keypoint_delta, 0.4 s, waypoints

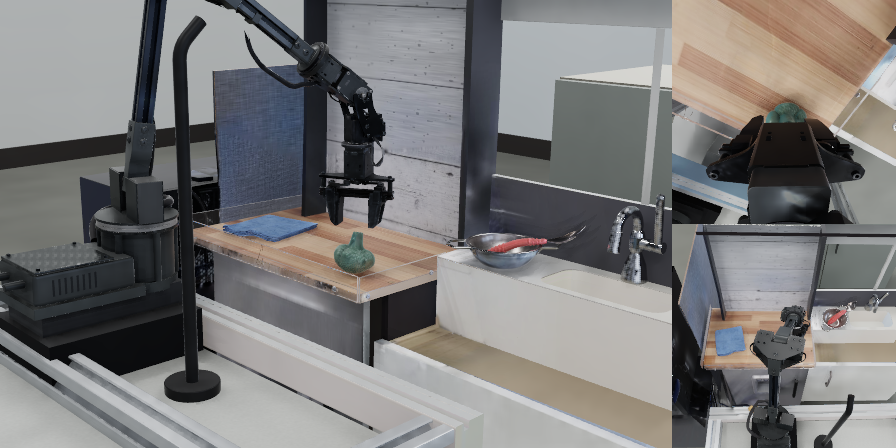R 26 312 1208, 0 100 -1, 95 0 -31, 41. Camera 387, 0 26 97, 100 0 0

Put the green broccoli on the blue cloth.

R501518490510500502501498504
